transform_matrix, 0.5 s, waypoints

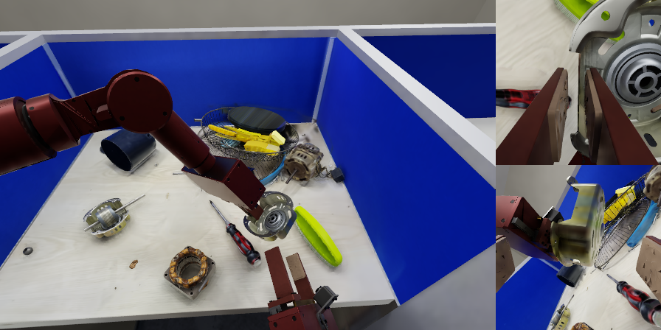R 595 -59 141, 96 25 15, 27 -51 -82, 74. L 698 -11 128, -5 -56 -83, -62 -63 46, 9. Base. Camera 432 0 514, 71 0 -70, 0 -100 0
right matrix: 0.131 0.266 0.955 0.595 -0.825 -0.506 0.254 -0.059 0.550 -0.821 0.153 0.141; gripper: 0.074
left matrix: 0.782 -0.620 -0.053 0.698 -0.539 -0.633 -0.555 -0.011 0.311 0.463 -0.830 0.128; gripper: 0.009
base: 0.000 0.000 0.000

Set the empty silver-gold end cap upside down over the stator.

right matrix: 0.143 0.260 0.955 0.600 -0.821 -0.508 0.261 -0.057 0.553 -0.821 0.140 0.143; gripper: 0.049
left gripper: 0.000
